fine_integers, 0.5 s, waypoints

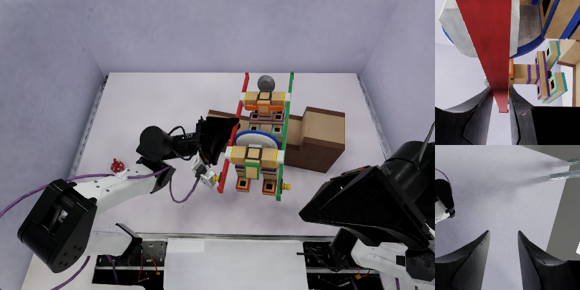R -28 -85 526, -63 77 9, -20 -27 94, 34. L 255 2 308, 5 -98 22, -8 -22 -97, 18. Camera -110 32 836, 51 2 -86, 1 -100 -2
-2750,-8456,52597,9528,-17136,-21193,3353,25527,218,30784,1311,-19442,24247,1763

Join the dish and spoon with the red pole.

-1200,-7633,52308,8374,-17591,-21562,3426,25485,205,30774,1308,-19444,24249,0
